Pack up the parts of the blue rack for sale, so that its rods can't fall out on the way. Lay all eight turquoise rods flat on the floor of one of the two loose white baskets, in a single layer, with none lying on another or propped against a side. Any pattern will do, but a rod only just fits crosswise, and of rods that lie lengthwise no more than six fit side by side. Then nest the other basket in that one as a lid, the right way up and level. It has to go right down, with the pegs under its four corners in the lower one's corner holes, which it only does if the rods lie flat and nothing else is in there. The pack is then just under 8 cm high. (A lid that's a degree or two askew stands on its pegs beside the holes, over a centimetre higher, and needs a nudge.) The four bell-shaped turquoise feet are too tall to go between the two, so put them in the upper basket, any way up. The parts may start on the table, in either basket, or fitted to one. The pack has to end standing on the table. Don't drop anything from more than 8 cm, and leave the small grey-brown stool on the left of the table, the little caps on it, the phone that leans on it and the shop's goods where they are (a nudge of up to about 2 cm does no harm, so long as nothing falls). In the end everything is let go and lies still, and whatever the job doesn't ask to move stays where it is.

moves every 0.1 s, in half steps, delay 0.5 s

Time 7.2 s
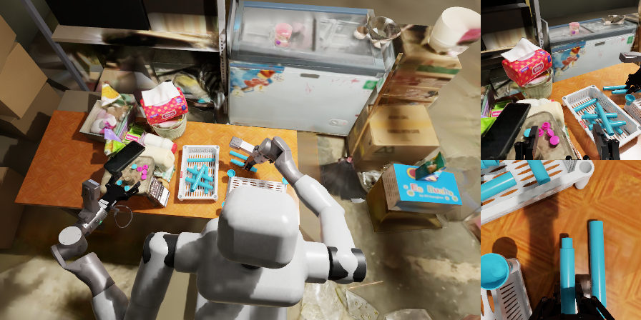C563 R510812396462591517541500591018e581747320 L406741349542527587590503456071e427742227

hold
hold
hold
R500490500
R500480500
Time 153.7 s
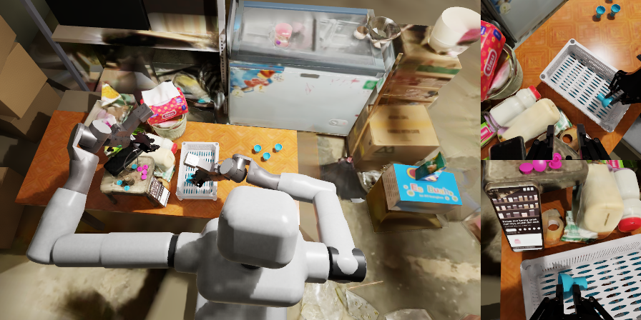C563 R452788369431571517525500597012e573735331 L423743385544582536564500423029e380699281

R498504498
hold
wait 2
R500512500
R500526500
R500552498
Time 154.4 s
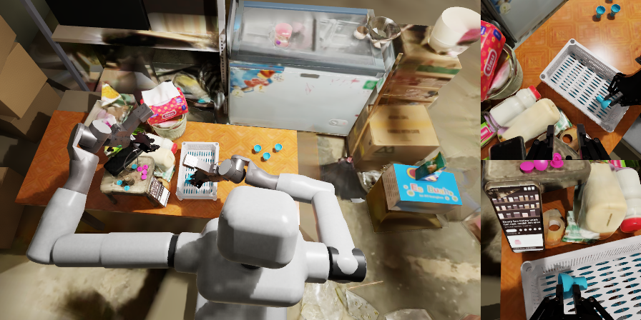C563 R451789369431571517524500597012e572736330 L423743385544582536564500423029e380699281

R500568498
R502548496
R502524496
R498512500
R500510498500500500517
R502504498500500500517
R500500500500500500512
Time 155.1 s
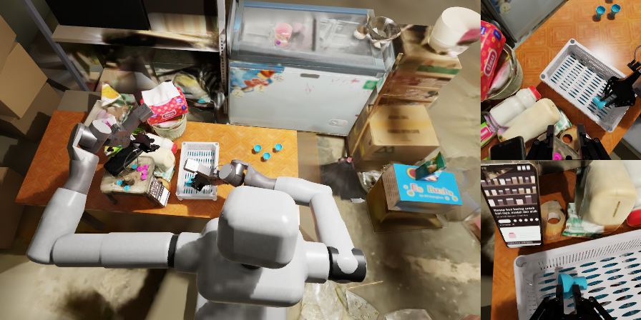C563 R451800368432571517525500597012e570738329 L423743385544582536564500423029e380699281

hold
hold
hold
hold
R504486500
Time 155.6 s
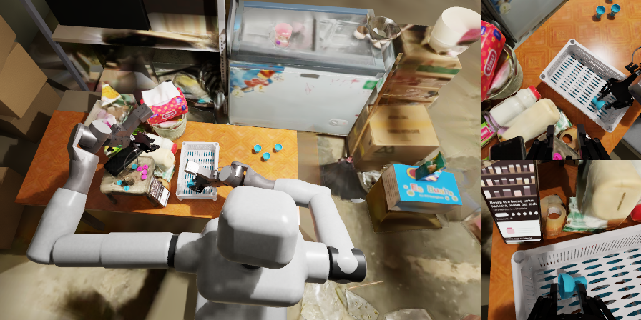C563 R451802368431571517524500597028e570739328 L423743385544582536564500423029e380699281

R506472498
R514438501500500500530
R520412499500500500530
R512434505502500502519
R504474504
R504500502
hold
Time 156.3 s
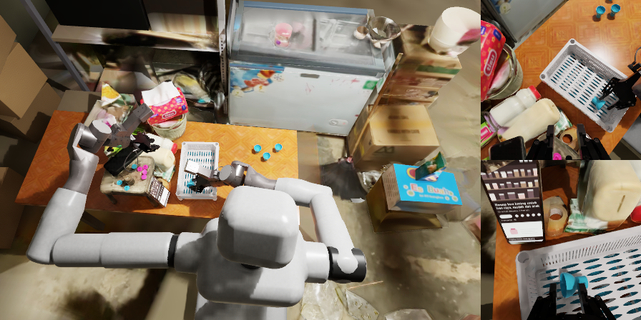C563 R452798367432571516524501597034e571738329 L423743385544582536564500423029e380699281

hold
R515500515500508502500e510508495
R552500554495524508500e538526477
R611510598493546512500e567544455
R683526633493566510500e593554430
